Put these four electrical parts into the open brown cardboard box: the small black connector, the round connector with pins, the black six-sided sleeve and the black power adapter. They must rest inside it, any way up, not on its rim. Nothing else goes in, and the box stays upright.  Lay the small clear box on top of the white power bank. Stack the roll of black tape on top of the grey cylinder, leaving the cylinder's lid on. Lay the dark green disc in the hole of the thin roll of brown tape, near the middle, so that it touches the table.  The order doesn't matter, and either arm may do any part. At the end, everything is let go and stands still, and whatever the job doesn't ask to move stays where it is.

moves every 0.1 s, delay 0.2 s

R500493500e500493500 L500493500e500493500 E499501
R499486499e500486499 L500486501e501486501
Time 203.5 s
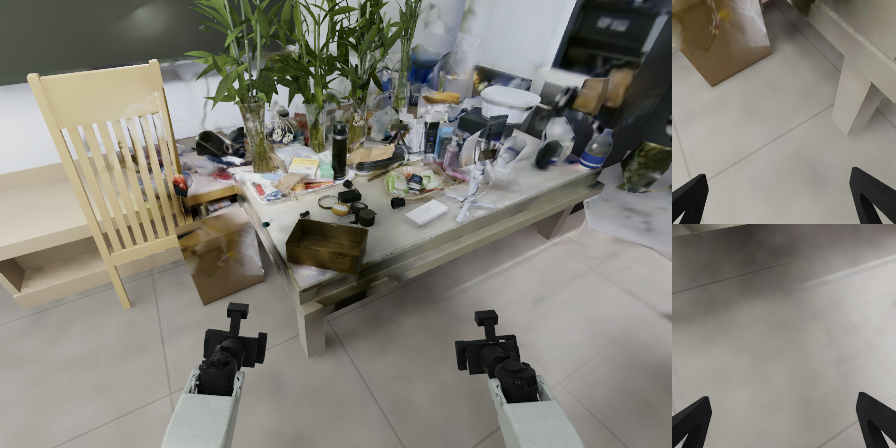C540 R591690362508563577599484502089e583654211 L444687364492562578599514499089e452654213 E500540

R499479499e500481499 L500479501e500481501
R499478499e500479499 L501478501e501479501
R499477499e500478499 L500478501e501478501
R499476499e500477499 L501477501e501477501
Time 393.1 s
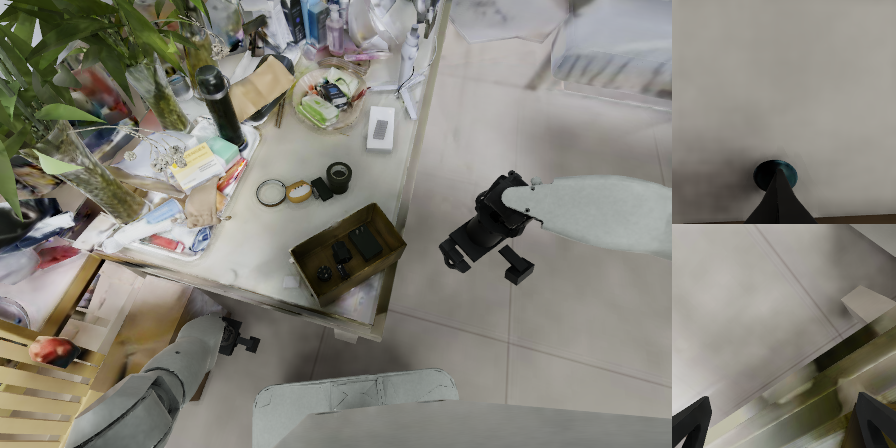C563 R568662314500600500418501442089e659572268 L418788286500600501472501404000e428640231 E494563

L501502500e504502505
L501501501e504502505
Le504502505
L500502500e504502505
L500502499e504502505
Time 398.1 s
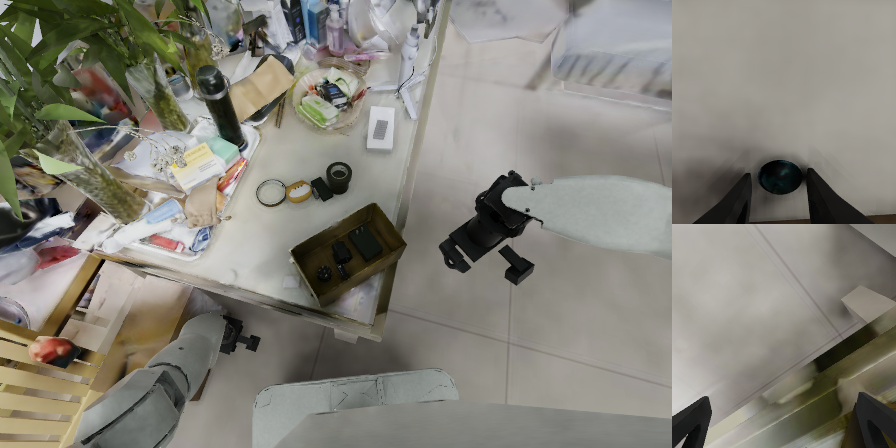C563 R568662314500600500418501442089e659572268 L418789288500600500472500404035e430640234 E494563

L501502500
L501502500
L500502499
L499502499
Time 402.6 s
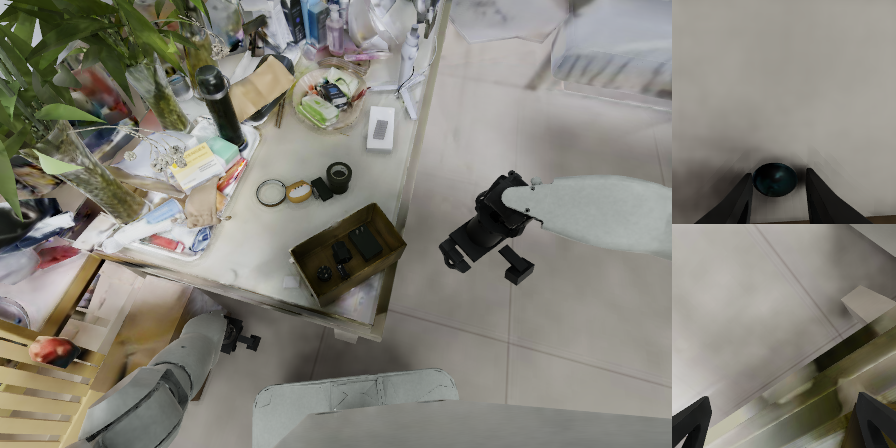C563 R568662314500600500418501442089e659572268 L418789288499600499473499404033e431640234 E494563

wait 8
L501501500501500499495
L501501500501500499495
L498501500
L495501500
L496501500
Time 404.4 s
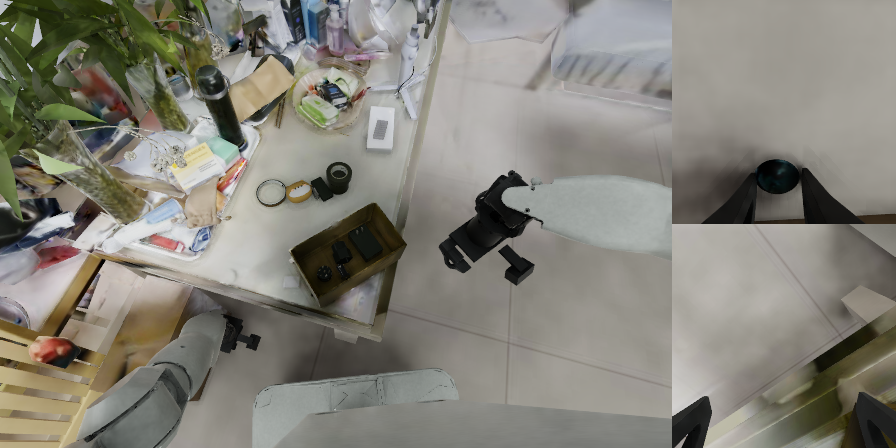C563 R568662314500600500418501442089e659572268 L418789289500600500472500404028e431640234 E494563

L501502500
L501502500
L501502500
L501502499
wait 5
L500501500
hold
L499500500
L497500500
L497500499
L497500499
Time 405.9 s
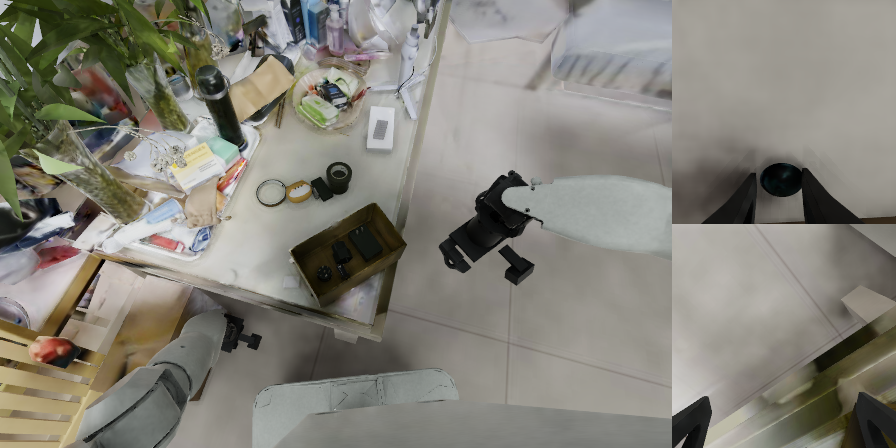C563 R568662314500600500418501442089e659572268 L419788289501600501472501404028e430640234 E494563

L497501500
L496501499
L497501500
L496501500
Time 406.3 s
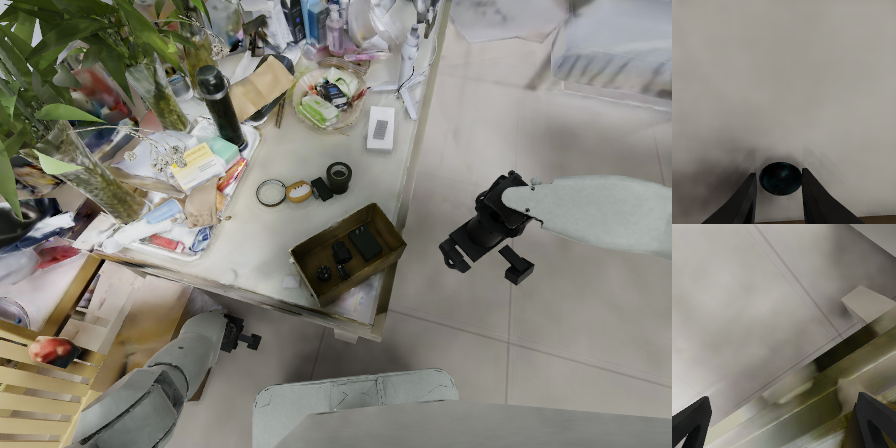C563 R568662314500600500418501442089e659572268 L419788289501600500471501404028e429640233 E494563

L497502500
L498502500
hold
hold
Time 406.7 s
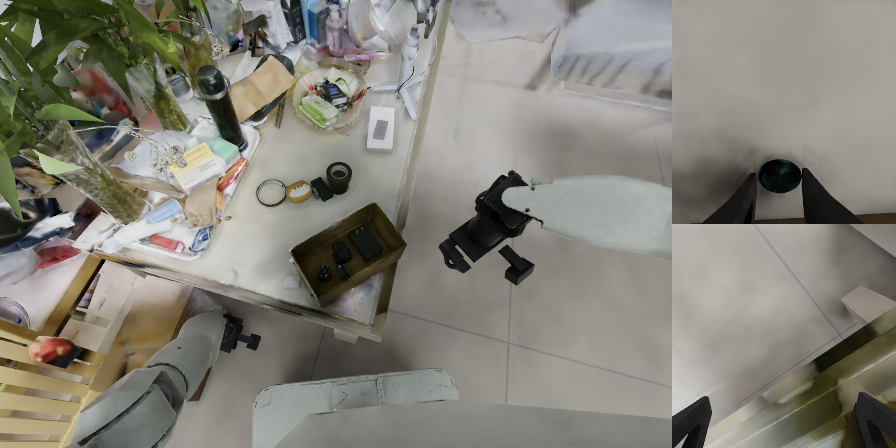C563 R568662314500600500418501442089e659572268 L418788289500600500472500404029e428640233 E494563

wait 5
L500499499499500500505
L500497499499500501505
L499499500
L497502498
L499504498
L500505499
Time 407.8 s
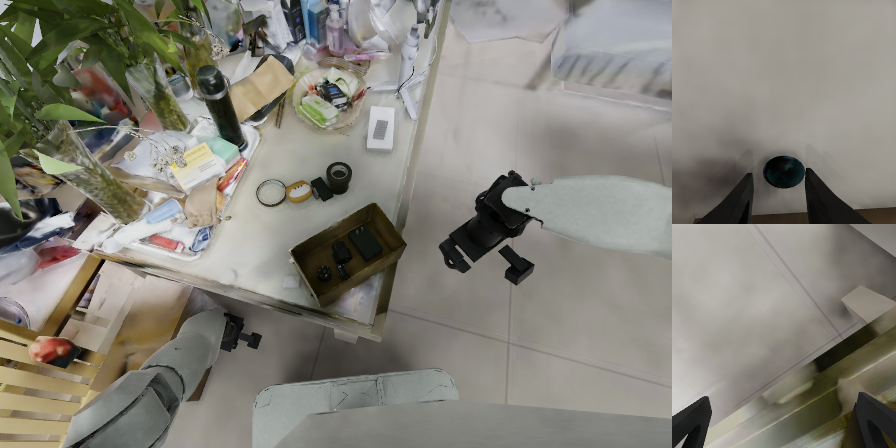C563 R568662314500600500418501442089e659572268 L418787289499600500472500404033e428640232 E494563

L503505500
L503505499
L504504501
L505503501
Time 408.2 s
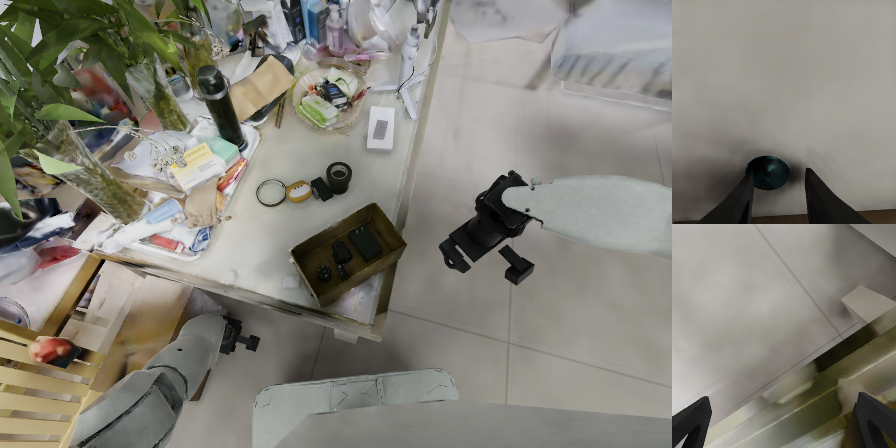C563 R568662314500600500418501442089e659572268 L417789287498600499474499403033e429640233 E494563

L505503501
L505503501
L505503501
L505503501
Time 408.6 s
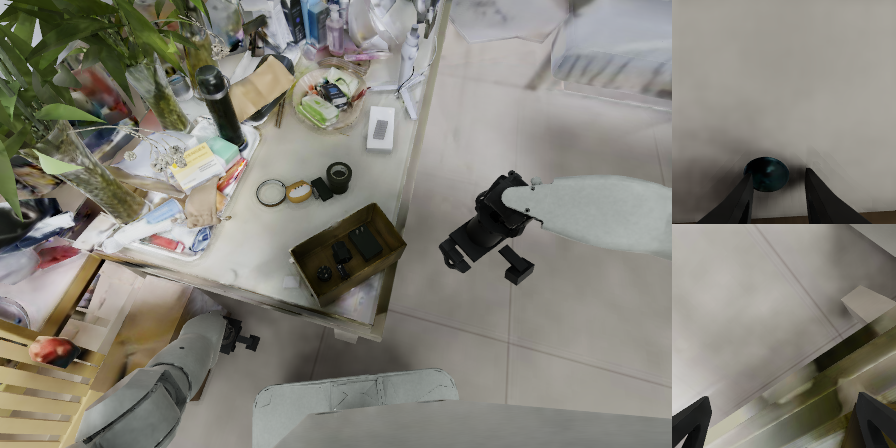C563 R568662314500600500418501442089e659572268 L417789287498600499474498403033e430640234 E494563

L505503501
L504503500
L505503500
L504503500
L504503501
L505503501
L504503500
L504503500
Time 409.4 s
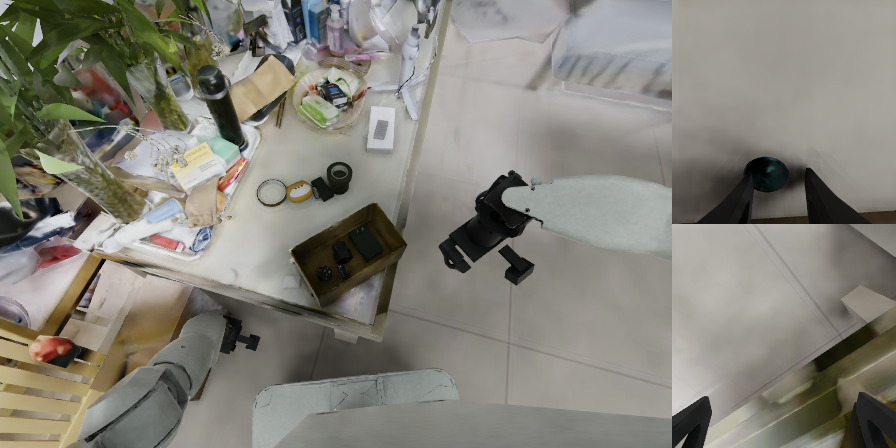C563 R567662314500600500419501442089e659572268 L417789288499600499474499403033e431640234 E494563

L502503499 B500500495
L502502499
L503502500
L503502501
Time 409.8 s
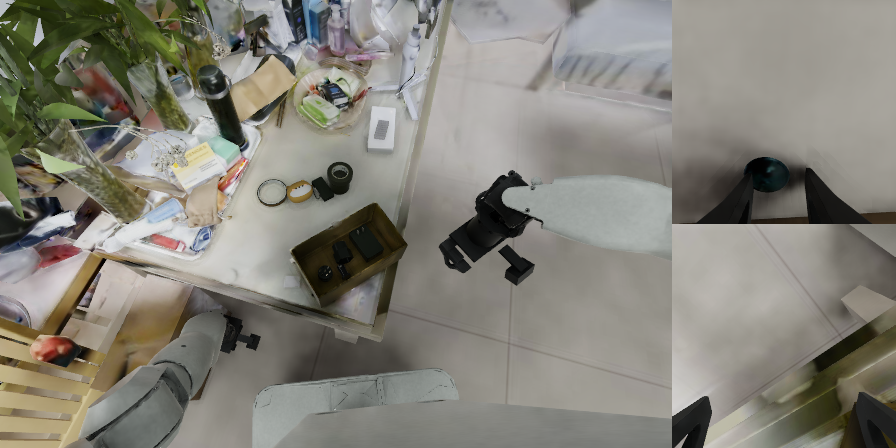C563 R568662314500600500418501442089e659572268 L417789288499600499473499404033e431640235 E494563

L502502501 B500500495
L501502499 B500500494
L501502499
L502502500
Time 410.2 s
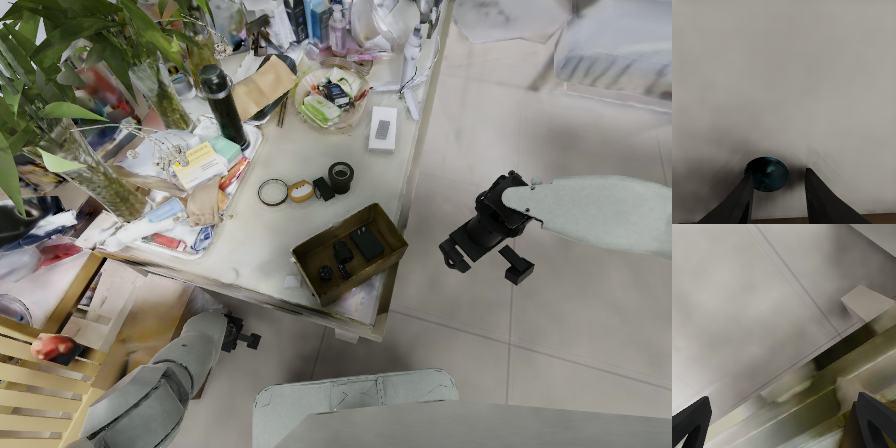C563 R568662314500600500418501443089e659572267 L418789289499600499472499404033e431640235 E494563

L502502501
L503502501
L501501500
L499501499
L500501499
L499500499
hold
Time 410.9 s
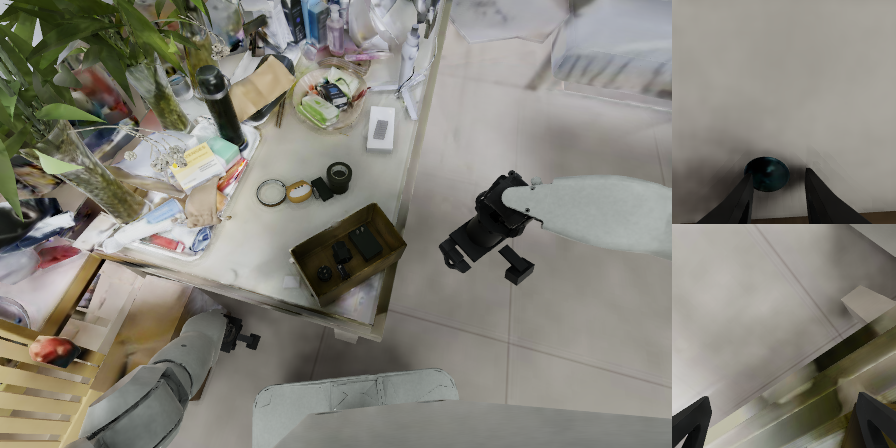C563 R568662314500600500418501442089e659572268 L417789289499600500473499404033e431640235 E494563

L498499499
L499499500
L499500502
L500501503
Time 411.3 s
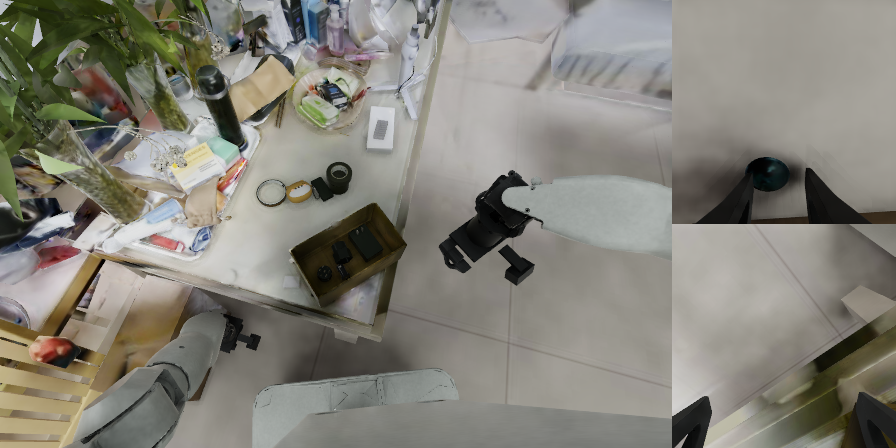C563 R568662314500600500418501442089e659572268 L418788288500600500472500404033e430640234 E494563

L502501505
L503502503
L503503501
L503502502
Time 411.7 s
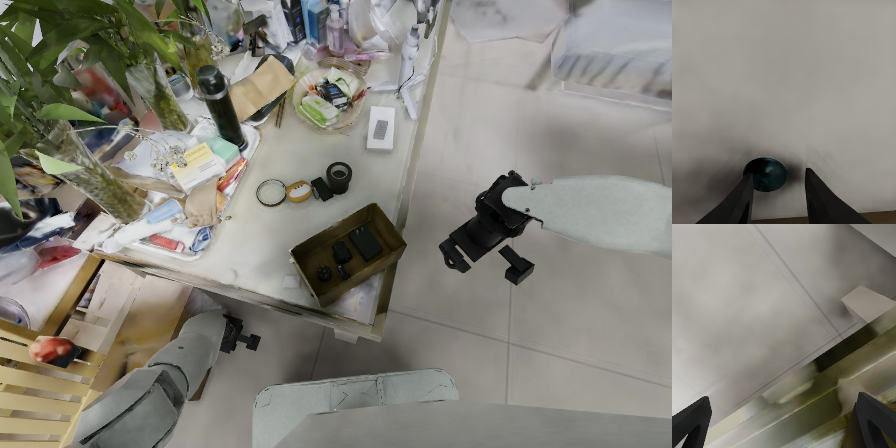C563 R568662314500600500418501442089e659572268 L418788288500600499472499404033e430640234 E494563

L502502502
L501501502
L502501502
L501501501
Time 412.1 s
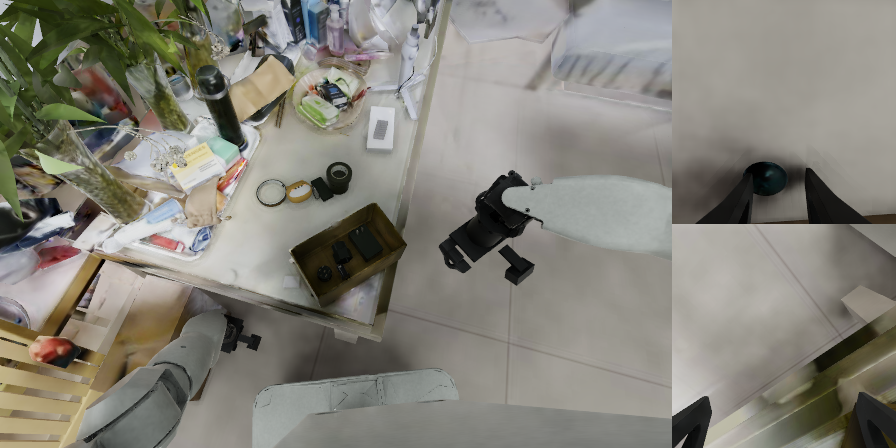C563 R568662314500600500418501442089e659572268 L418788288499600499472499404033e431640234 E494563

L500502501
hold
L502501502
L501501501
L499502499
L500502499
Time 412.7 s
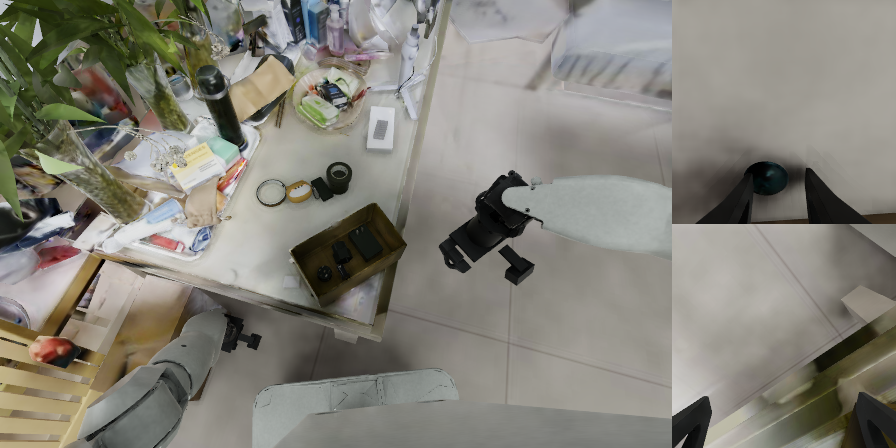C563 R568662314500600500418501442089e659572268 L418788289499600499473499404033e431640235 E494563

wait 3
L500502502
L501502503
L503501504
L504501505
L503502504
L504502504
L505502502
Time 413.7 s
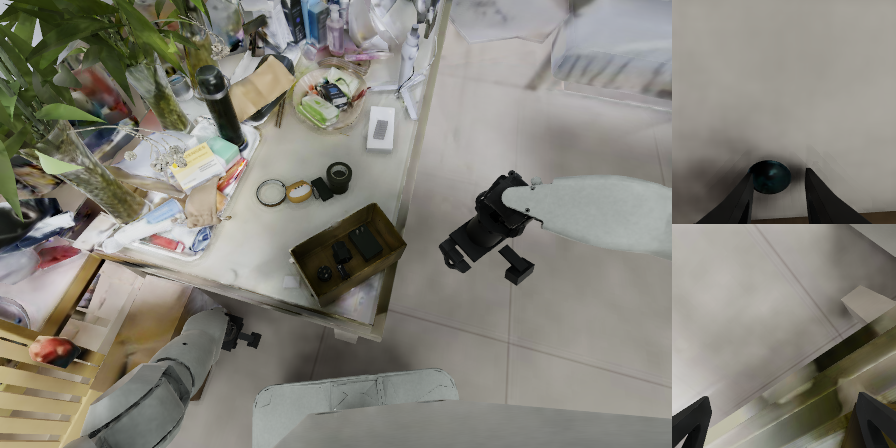C563 R568662314500600500418501442089e659572268 L418788290498600499473499404033e432640236 E494563

L504502501
L502502499
L502502500
L502502500
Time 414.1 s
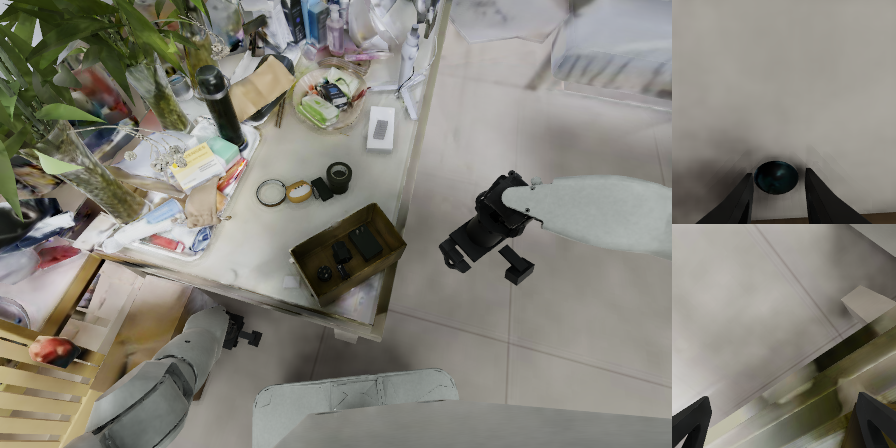C563 R568662314500600500418501442089e659572268 L418788290499600499473499404033e433640237 E494563

L502502500
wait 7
L500499499
L499496499
L499492499501499500507
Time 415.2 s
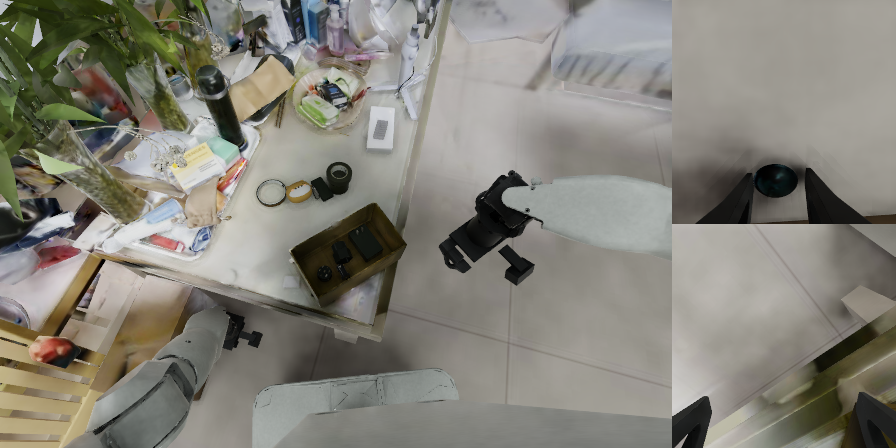C563 R568662314500600500418501442089e659572268 L421788291501600499471500404033e430640235 E494563

L495490495500498502507
L492492493
L491494495
L492497499
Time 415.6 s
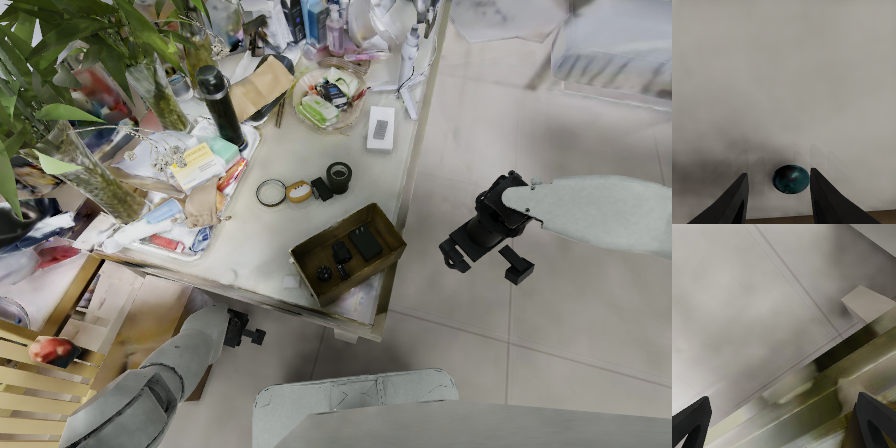C563 R568662314500600500418501442089e659572268 L422784290501600499470499404039e425639231 E494563

L493499501
L494500501
L494500501
L493501500
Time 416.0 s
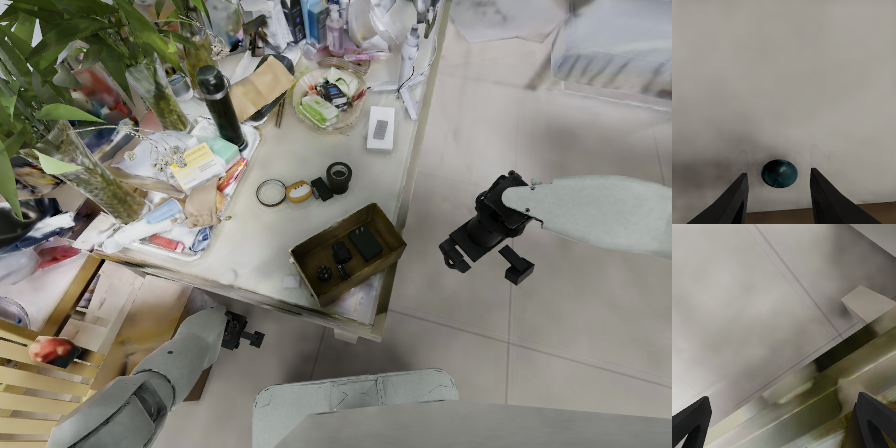C563 R568662314500600500418501442089e659572268 L422783290501600499470499404039e423639229 E494563

L492501500
L494501500
L497501500
L498501500
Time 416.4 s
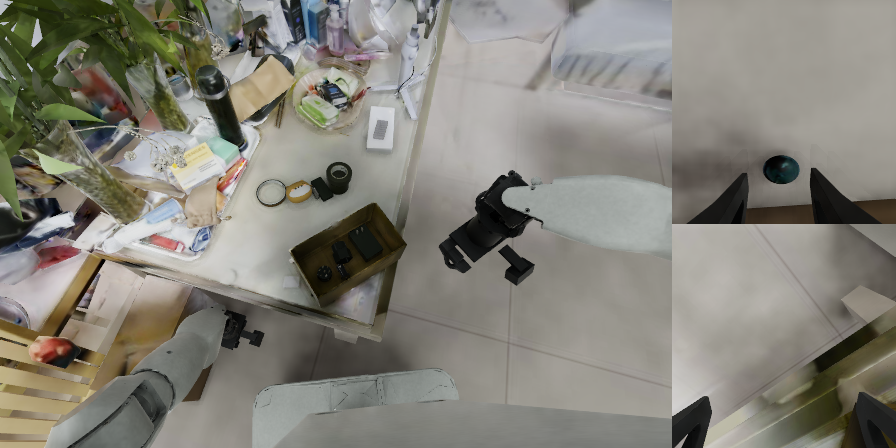C563 R568662314500600500418501442089e659572268 L421783290500600500472500404039e422639229 E494563

hold
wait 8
L503502496 B502504497
L506502493500499500500 B505508494
L508502489 B507512492
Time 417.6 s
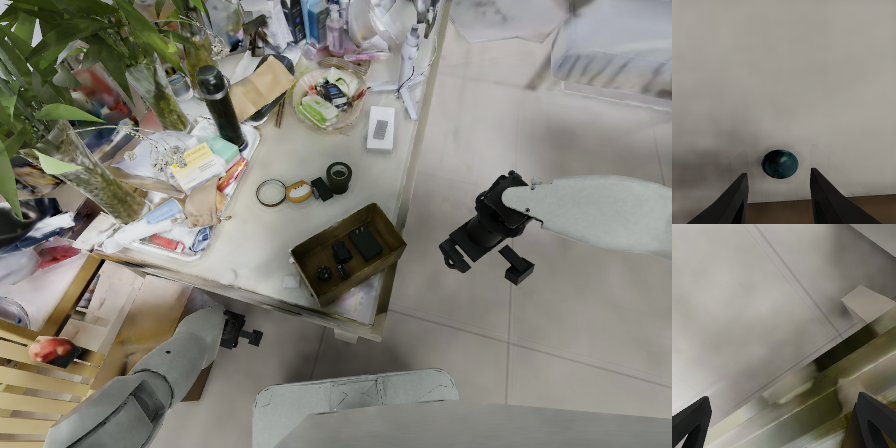C563 R568662314500600500418501442089e659572267 L421783291499600500472500404039e421638229 E494563

L507503488500499500500 B508515491
L505502488500498500500 B509517491
L505502488 B509517491
L506502488 B509517491
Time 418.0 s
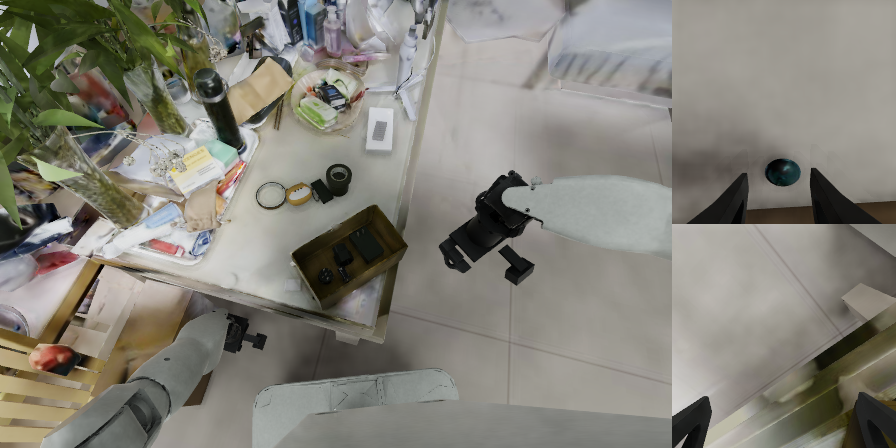C563 R565663322500600500418501443089e656573275 L421783296499600500474500404039e417639234 E494563

L507503488500499500500 B509517491
L507503489 B508517491
L508503488500498500500 B508517490
L508502488 B508517491
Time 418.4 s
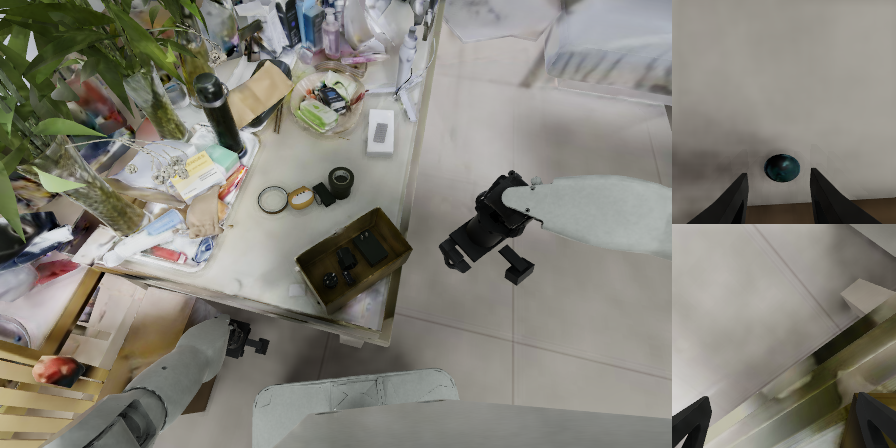C563 R566664318500600500418501443089e657574270 L425785287499600500475500403039e417640226 E494563

L508502488499499499500 B508517491
L507502489499499499500 B509517491
L506502490 B509517491
L507502489500498500500 B509517491
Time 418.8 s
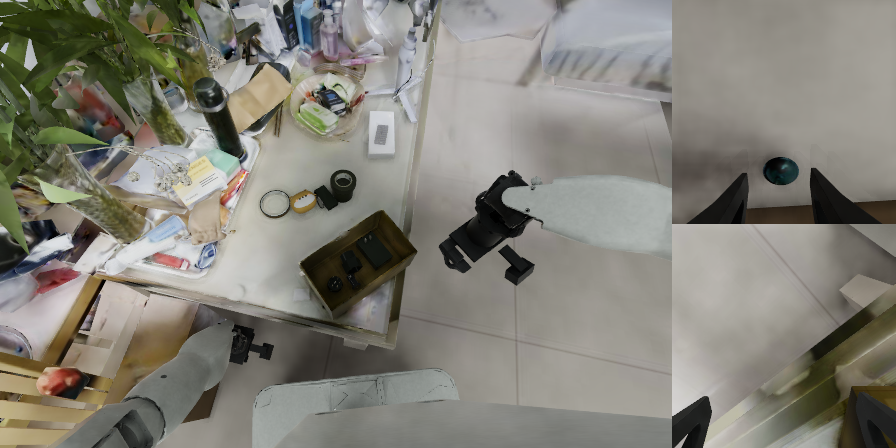C563 R567665317500600500418501443089e659575270 L429785282500600500478500403039e417641221 E494563

L505503492 B506513493
L502503495 B504509496
L500502498 B501505499
L500502499
